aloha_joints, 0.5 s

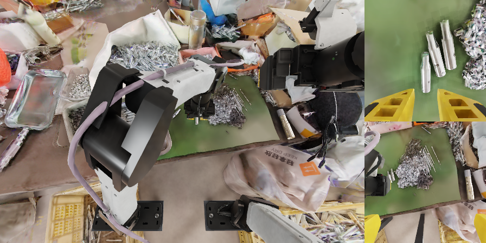R joints -14 76 97 -83 -5 -11, 271 -221 306, 48 -3 -88, -2 -100 2, 94. L joints -35 117 87 -58 0 -31, 323 -53 41, 3 -2 -100, -7 -100 1, 23. Camera 56 7 550, 44 0 -90, 0 -100 0
[-0.604, 2.045, 1.524, -1.013, 0.004, -0.538, 0.24, -0.240, 1.326, 1.693, -1.450, -0.079, -0.193, 1.00]

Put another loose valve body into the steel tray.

[-0.615, 2.117, 1.520, -1.009, 0.003, -0.541, 0.25, -0.240, 1.326, 1.693, -1.450, -0.079, -0.193, 1.00]
